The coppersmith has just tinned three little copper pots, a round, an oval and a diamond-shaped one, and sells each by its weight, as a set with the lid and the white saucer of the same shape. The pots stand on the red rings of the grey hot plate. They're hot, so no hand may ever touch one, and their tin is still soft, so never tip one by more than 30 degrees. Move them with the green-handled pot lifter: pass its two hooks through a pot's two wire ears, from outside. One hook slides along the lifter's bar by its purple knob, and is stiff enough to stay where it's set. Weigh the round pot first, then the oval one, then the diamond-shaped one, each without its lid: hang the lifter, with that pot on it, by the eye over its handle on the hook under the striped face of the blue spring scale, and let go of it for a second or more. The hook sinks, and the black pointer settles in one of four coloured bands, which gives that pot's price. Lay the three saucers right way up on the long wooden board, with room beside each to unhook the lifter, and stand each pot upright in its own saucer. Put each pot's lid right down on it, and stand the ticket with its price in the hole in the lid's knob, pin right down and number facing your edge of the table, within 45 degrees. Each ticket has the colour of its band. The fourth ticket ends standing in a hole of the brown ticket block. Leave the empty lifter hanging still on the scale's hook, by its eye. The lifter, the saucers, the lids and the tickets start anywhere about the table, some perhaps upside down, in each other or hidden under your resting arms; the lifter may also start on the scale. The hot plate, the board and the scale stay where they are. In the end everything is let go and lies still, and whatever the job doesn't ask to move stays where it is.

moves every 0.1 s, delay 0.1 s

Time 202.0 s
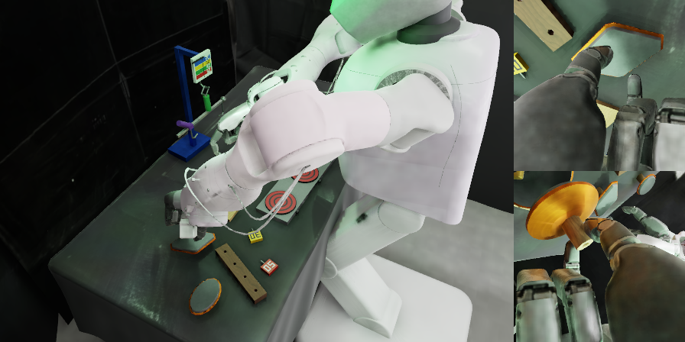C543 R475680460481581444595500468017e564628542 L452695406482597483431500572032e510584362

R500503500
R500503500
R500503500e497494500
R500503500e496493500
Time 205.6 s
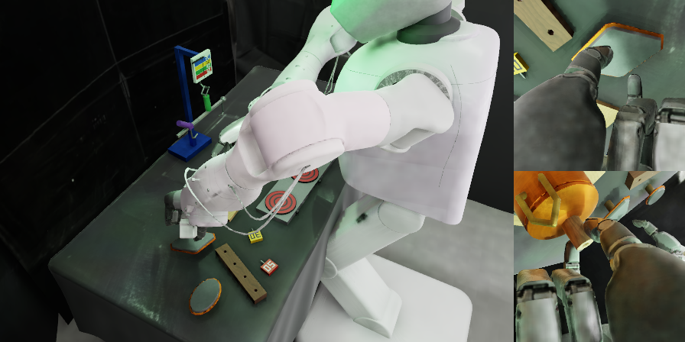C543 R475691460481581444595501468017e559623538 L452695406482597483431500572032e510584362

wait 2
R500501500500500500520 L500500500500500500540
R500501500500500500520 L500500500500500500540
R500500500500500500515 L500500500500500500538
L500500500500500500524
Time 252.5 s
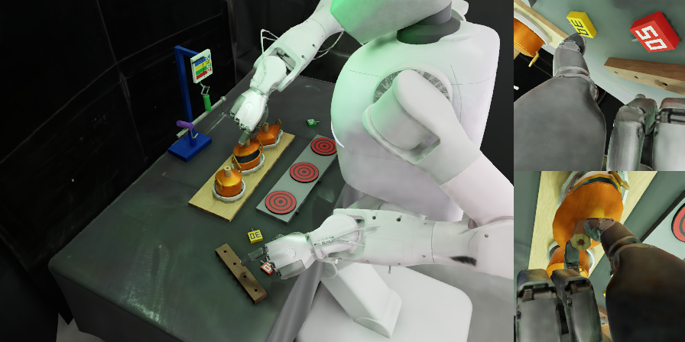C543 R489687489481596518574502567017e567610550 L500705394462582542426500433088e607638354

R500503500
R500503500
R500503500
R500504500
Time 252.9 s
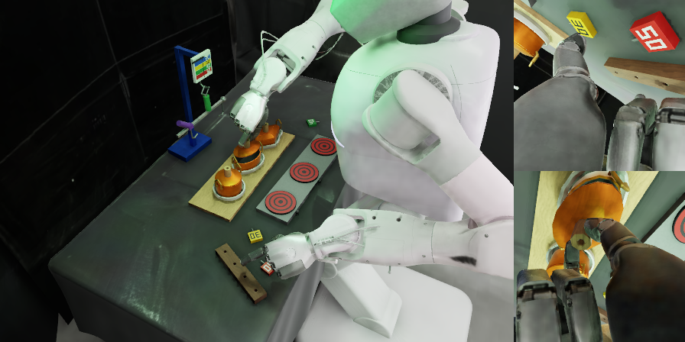C543 R489688489481596518574502567017e566610550 L500705394462582542426500433088e607638354

R500504500
R500503500e497497498
R500503500e497496498
R499503500
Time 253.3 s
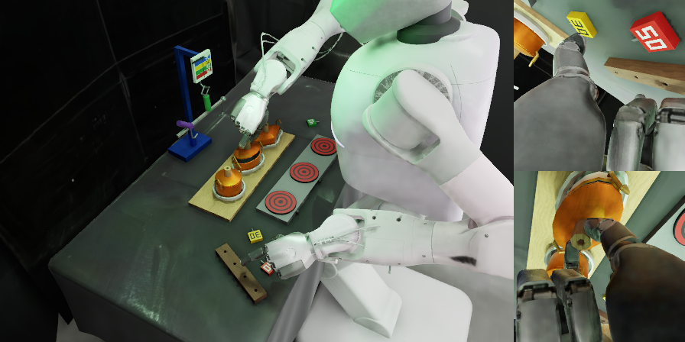C543 R489690489481596518574502567017e566610550 L500705394462582542426500433088e607638354

R500503499
R500503499
R500503500
R500503500
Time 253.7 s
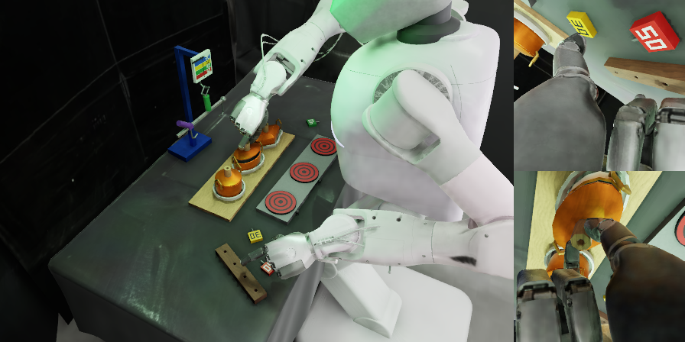C543 R489691489481596518574502567017e565610549 L500705394462582542426500433088e607638354

R500503500
R500504500
R500504500
R500503500
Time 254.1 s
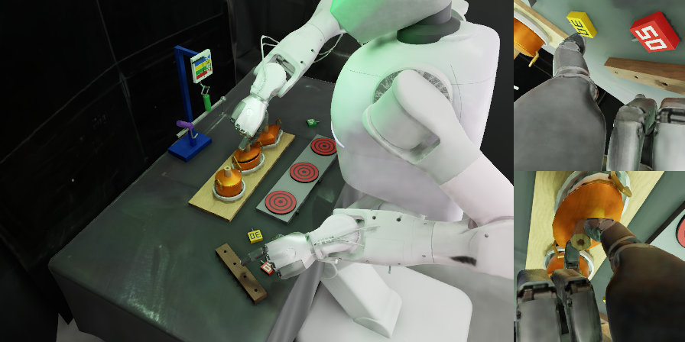C543 R489692489481596518574502567017e565611549 L500705394462582542426500433088e607638354

R500503500
R500503500
R500503500
R499503500
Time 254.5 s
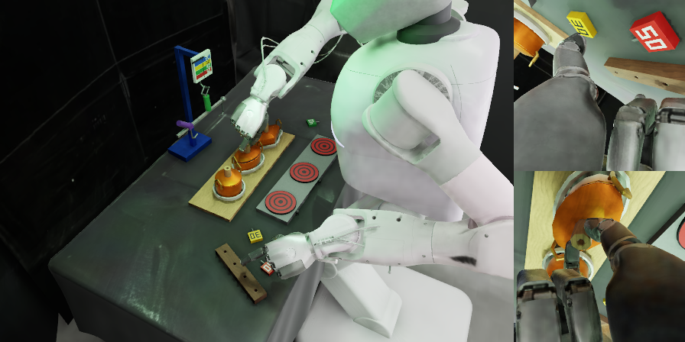C543 R489693489481596518574502567017e565611549 L500705394462582542426500433088e607638354

R500503500
R500503499
R500503500
R500503500
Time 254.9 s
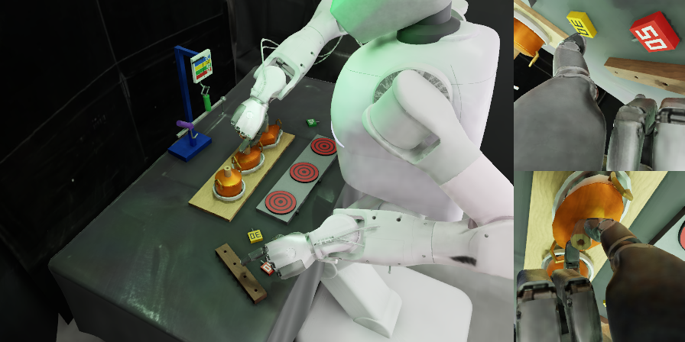C543 R489694489481596518574502567017e565612549 L500705394462582542426500433088e607638354

R500503500e497497498
R500500500
hold
hold
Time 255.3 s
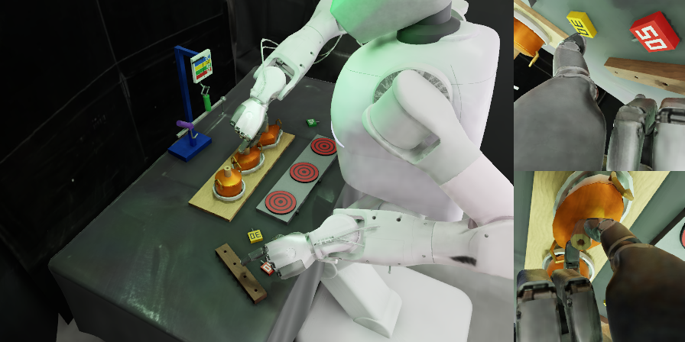C543 R488695489481596518574502567017e564611548 L500705394462582542426500433088e607638354

hold
R500501500500500500514
R500501500500500500514
R500501500500500500511
hold
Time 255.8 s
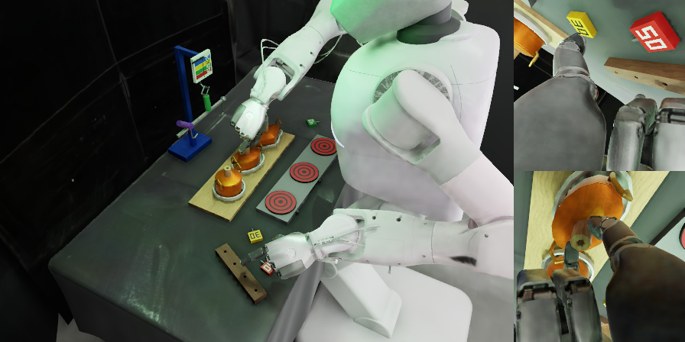C543 R488695489481596518574502567024e564611548 L500705394462582542426500433088e607638354

hold
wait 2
R501492499
R502484499
R508473503
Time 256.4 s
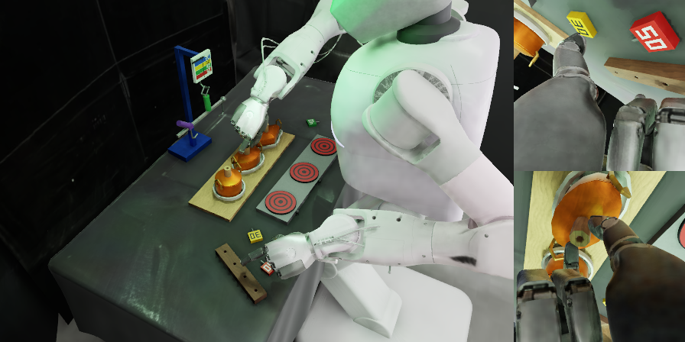C543 R489693488481596518574502567025e565610549 L500705394462582542426500433088e607638354

R514465505
R515465508
R517469509
R510483506
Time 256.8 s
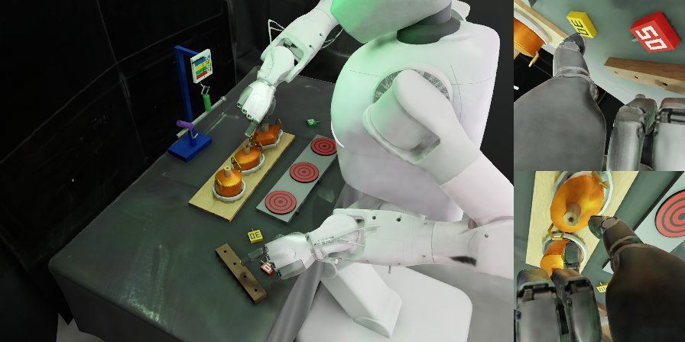C543 R495679490481596518574502567025e570603554 L500705394462582542426500433088e607638354

R502496502
hold
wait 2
R501501503e501499501
R505506509500500499500e504497503
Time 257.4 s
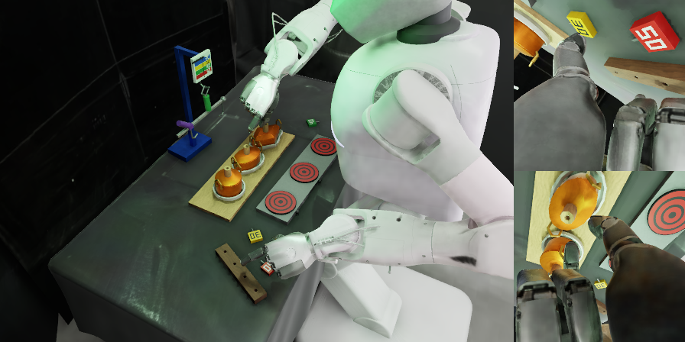C543 R496676491481596518574502567025e573601556 L500705394462582542426500433088e607638354

R511513517500501497500e508495505
R517518525500501496500e512493507
R523522532500501495500e516491509
R530524538499503493500e519490510
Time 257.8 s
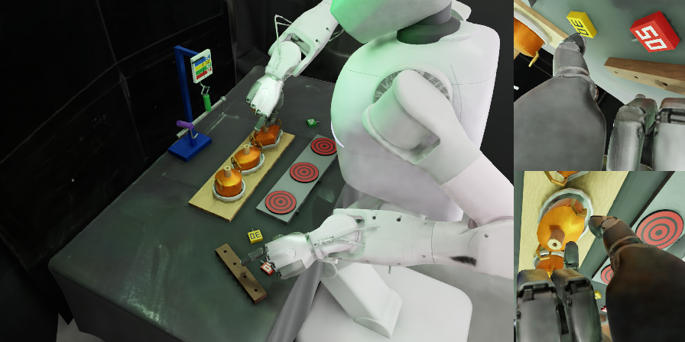C543 R503683500486597519575498567025e578598558 L500705394462582542426500433088e607638354

R536525541498504493500e523489511
R541524542497505493500e525489511
R546523541495506493500e528489511
R550521537493508493500e530491510
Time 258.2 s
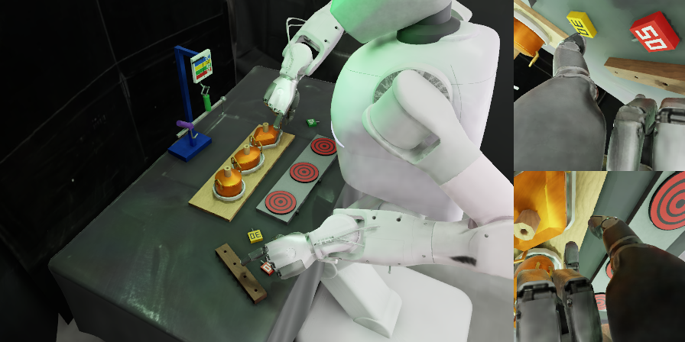C543 R520694517498599515578492562025e588594563 L500705394462582542426500433088e607638354

R553519532492509493500e532492509
R554516526491510494500e532494508
R554513519489511495500e533495506
R551510512488511497500e532497505
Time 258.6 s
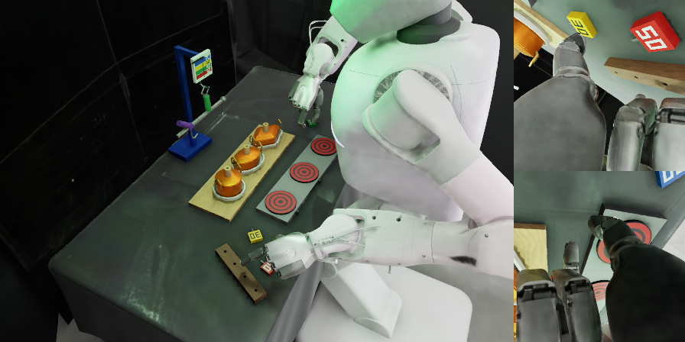C543 R544702530509600501585491551025e601591566 L500705394462582542426500433088e607638354

R547507505488511498500e530499503
R542505500489510498500e527501502
R535504496490509499500e524502501
R529502493490509500500e521503501
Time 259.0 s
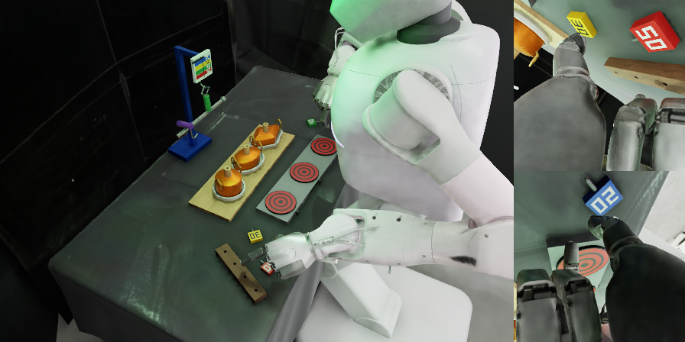C543 R564706531512598482592496538025e613590567 L500705394462582542426500433088e607638354

R522501493492508501500e517503500
R515500494495505501500e512502500
R508500496497503500500e506501500
R503500499e502501500
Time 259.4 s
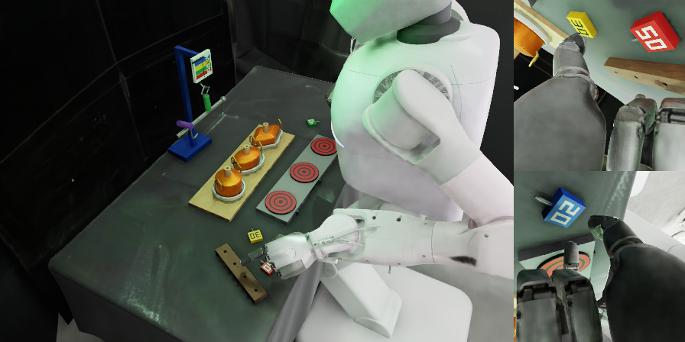C543 R573706528509595471596500529025e620591567 L500705394462582542426500433088e607638354

hold
hold
hold
hold
L501501500500500500487
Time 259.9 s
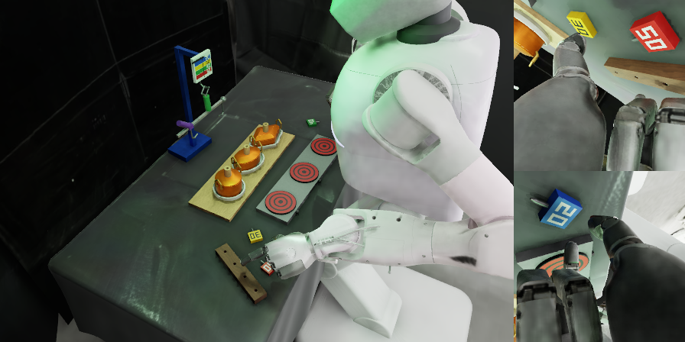C543 R574706528509595471596500529025e620592567 L500705394462582542426500433088e607639354

L502502499500500500487
L502503498e509504512
L502503497e511506516
L503503498
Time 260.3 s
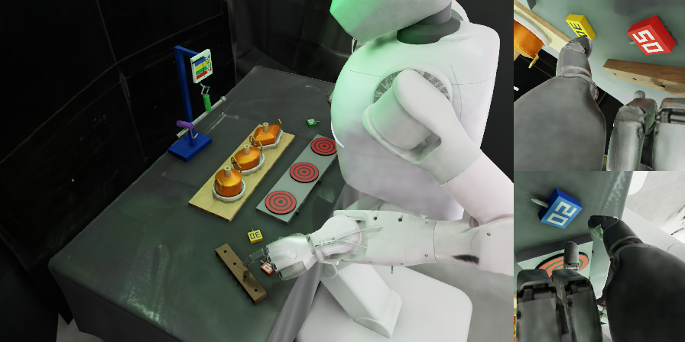C543 R574706528509595471596500529025e620592567 L501706394462582542426500433077e609639356

L502502498
L502502498499500500486
L503502498500500500486e508503512
L503503498e509504514
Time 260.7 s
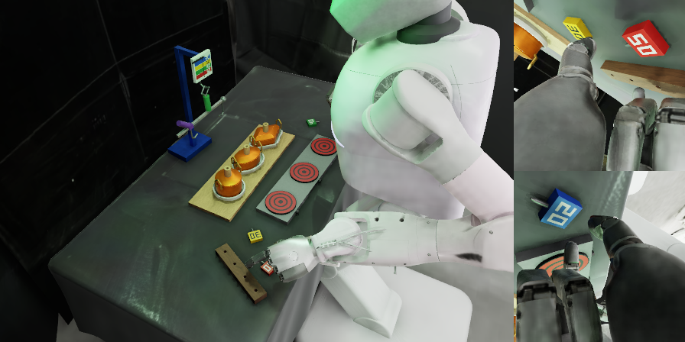C543 R574706528509595471596500529025e620592567 L502707393462582542426500433065e610640358

L502503498
L502502498
L502502498
L502502498
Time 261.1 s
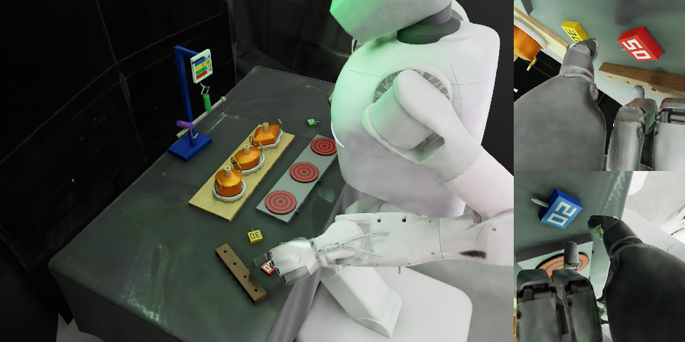C543 R574706528509595471596500529025e620592567 L503708392462582542426500433062e613640361

L502502498500500500486
L502503498500500500486
L502503498
L503502498
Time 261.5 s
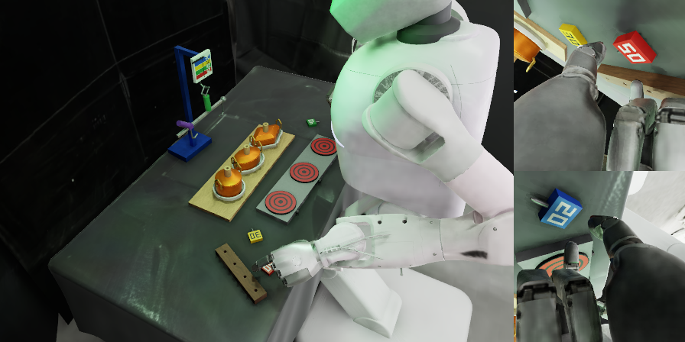C543 R574706528509595471596500529025e620592567 L504709391462582542426500433048e613640361

L503502498
L502503498
L501503499
L500504500
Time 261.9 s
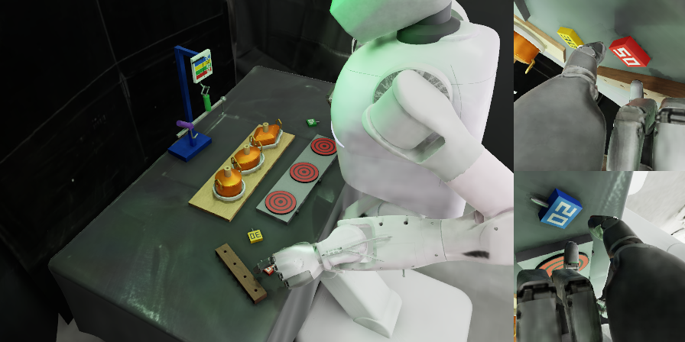C543 R574706528509595471596500529025e620592567 L505710391462582542426500433048e613639361

L499504501
L499504501
L500502501
L500502501
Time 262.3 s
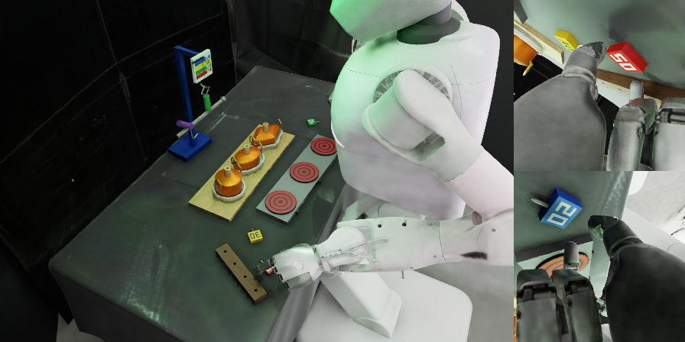C543 R574706528509595471596500529025e620592567 L505712391462582542426500433048e613640361

L499504500
L499504501
L499502501
L500502500
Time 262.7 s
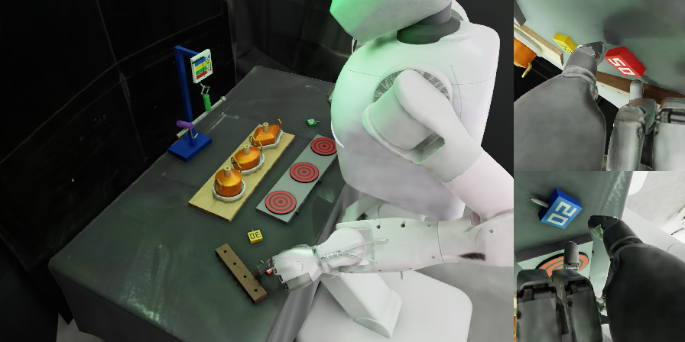C543 R574706528509595471596500529025e620592567 L504713391462582542426500433048e612641362

L500502500
L499502501
L499503501
L500503500
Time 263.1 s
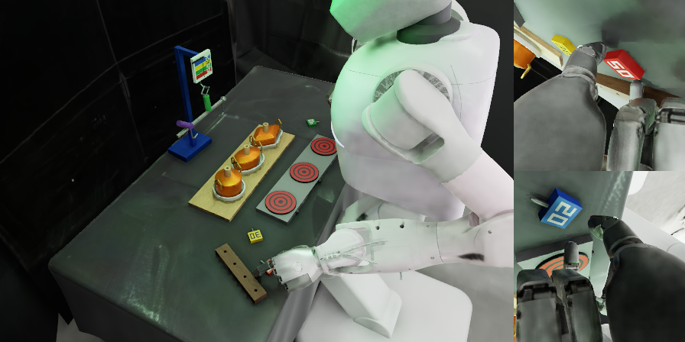C543 R574706528509595471596500529025e620592567 L504714391462582542426500433048e612642362

L500502500
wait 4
L501499500
L501498499
hold
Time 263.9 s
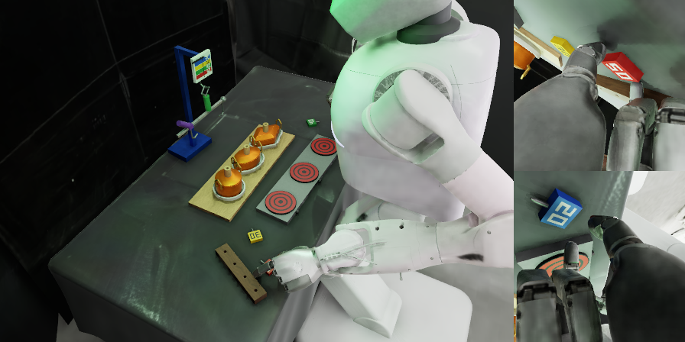C543 R574706528509595471596500529025e620592567 L504714391462582542426500433048e612642362

hold
hold
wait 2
L500500501500500500460
L500500501500500500460
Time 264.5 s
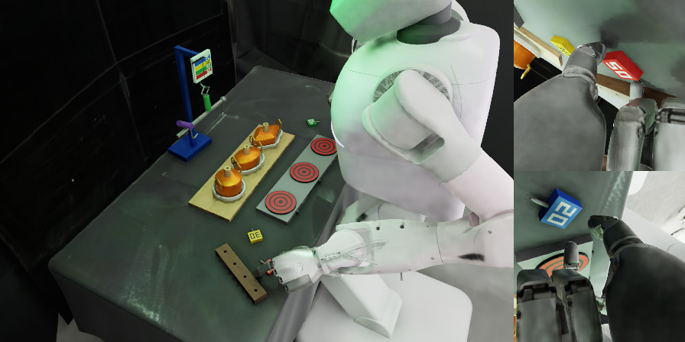C543 R574706528509595471596500529025e620592567 L505714391462582542426500433039e612642362

L500500500500500500474
L500500500500500500474
L500500500500500500474
L499495500
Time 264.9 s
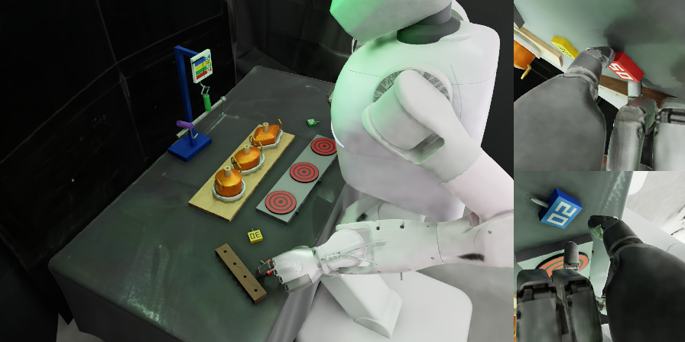C543 R574706528509595471596500529025e620592567 L505714391462582542426500433031e612642362

L499491500
L494483503
L489476506
L487478506
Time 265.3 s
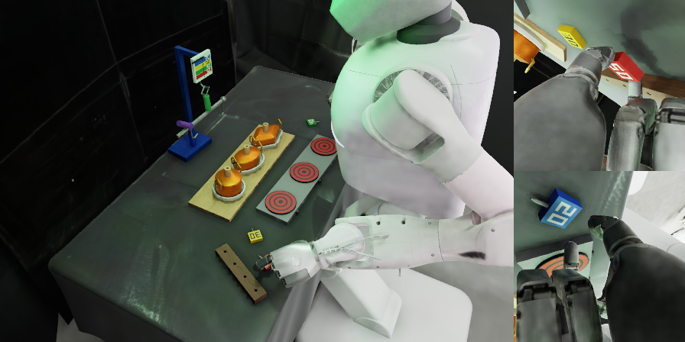C543 R574706528509595471596500529025e620592567 L503710392462582542426500433031e612641361

L488482506
L493490503e501506507
L498498500e503504508
L500500500
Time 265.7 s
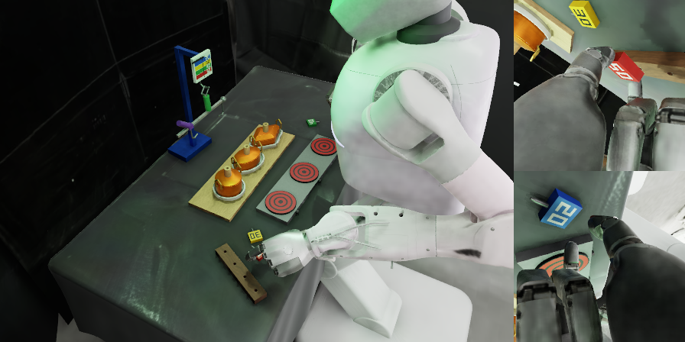C543 R574706528509595471596500529025e620592567 L499702394462582542426500433031e611642362

hold
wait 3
L498499505e499502501
L493497520503504501490e492508498
L487493538506509502490e483514495
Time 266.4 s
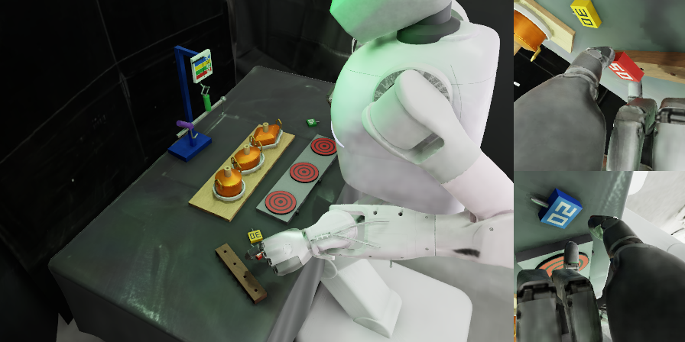C543 R574706528509595471596500529025e620592567 L498702396463582544425501434031e610644362

L483488555508514503490e473520493
L482483569509518504490e464524492
L484477578509522505490e455525491
L489472582508525506490e448524491
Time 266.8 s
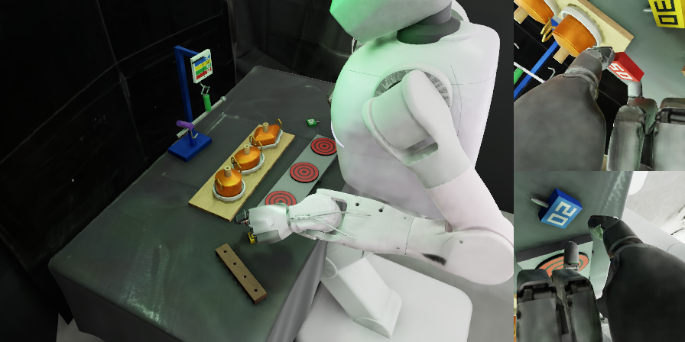C543 R574706528509595471596500529025e620592567 L492696422471574561412504454031e597652359

L496469581506527507490e441520492
L504469576503529508490e436514493
L510472567498529508490e434507494
L514477554495528508490e433499495
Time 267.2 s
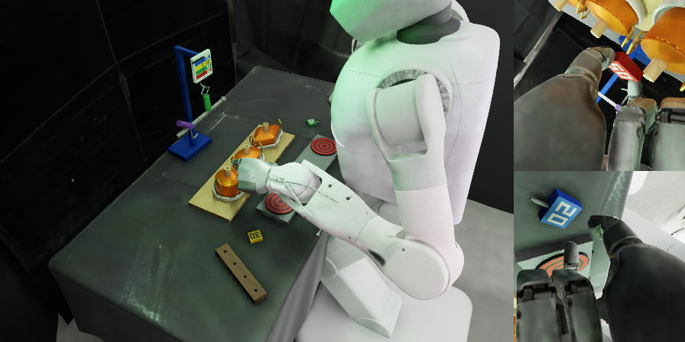C543 R574706528509595471596500529025e620592567 L492684456493568573400496494031e572659357

L515484540492526509490e436490495
L513492527489524509490e440483495
L508499513486520509490e446477495
L503503502485517509490e454473494
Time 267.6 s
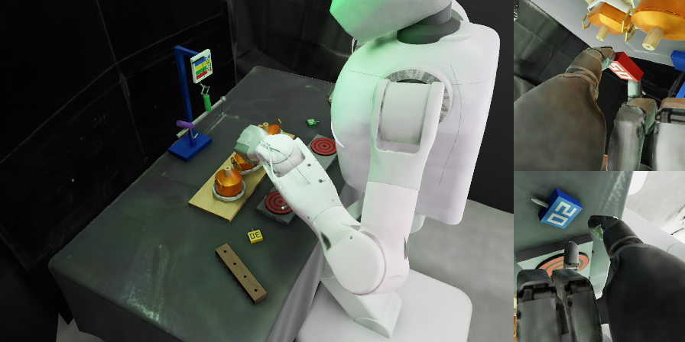C543 R574706528509595471596500529025e620592567 L498678472510577563407486533031e546655355

L497505493485513508490e462470494
L493506486485510506490e470470494
L491506483487507505490e477473494
L490504484490504505490e484477495
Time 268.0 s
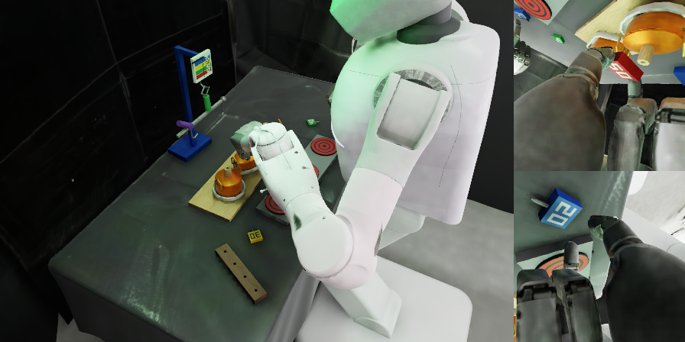C543 R574706528509595471596500529025e620592567 L497681469511590542416486553031e530643353

L492504487492502503490e490484496
L495502492495501501490e494491498
L498500497e498496499
hold
